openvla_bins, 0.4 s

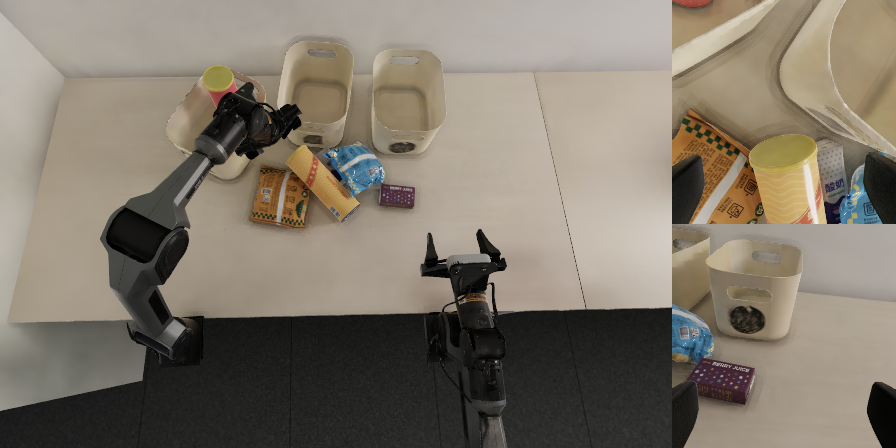R 247 28 771, -3 -83 56, 100 -7 -5, 95. L -136 -201 845, 11 -7 99, 83 -54 -13, 89. Camera 919, 1 -30 -95

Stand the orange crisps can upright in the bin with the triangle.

128 128 128 128 128 128 255 141 141 140 113 132 112 242
